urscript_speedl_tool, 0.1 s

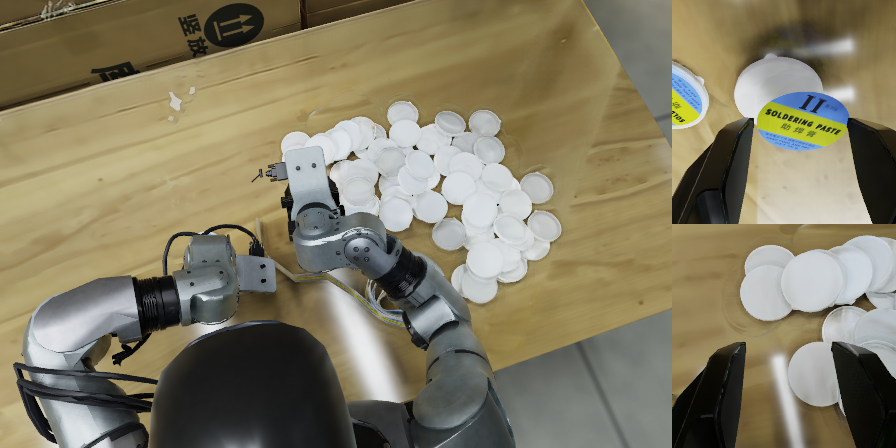R -38 665 295, -11 65 75, 99 -1 16, 40. L -190 719 142, -25 97 -5, 10 -3 -99, 46. Camera 763, 0 94 33, 100 0 0

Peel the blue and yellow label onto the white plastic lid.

speedl(in_tool([-0.003, 0.006, 0.002, 0.00, 0.00, 0.00]), a=5) # right
rq_move(127) # right
speedl(in_tool([0.000, 0.000, 0.000, 0.00, -0.01, 0.07]), a=5) # left
rq_move(126) # left
